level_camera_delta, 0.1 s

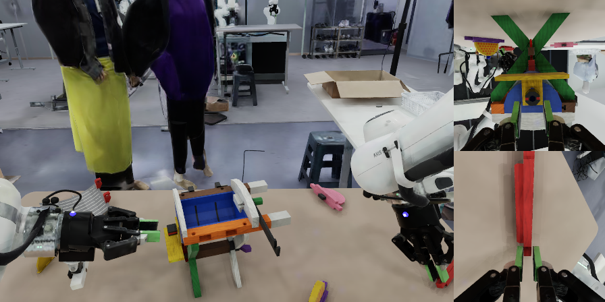R 420 535 510, 34 86 -39, 56 -52 -65, 16. L -154 429 530, 94 23 25, -26 2 96, 32. Camera 567, -1 44 90, 100 2 0

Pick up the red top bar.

R504508497500500500499 L500500500500500500499
